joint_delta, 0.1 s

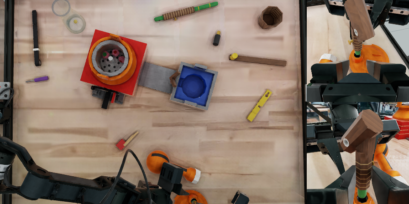R joints 61 130 79 -35 78 85, -256 -111 84, 49 85 -18, 87 -50 0, 17. L joints -26 131 85 4 -8 173, -242 -71 46, -20 -74 -64, -96 27 -1, 35. Camera -4 4 865, 4 1 -100, -1 -100 -1

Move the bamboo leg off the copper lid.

R504493497495500502483 L500489492496499496501
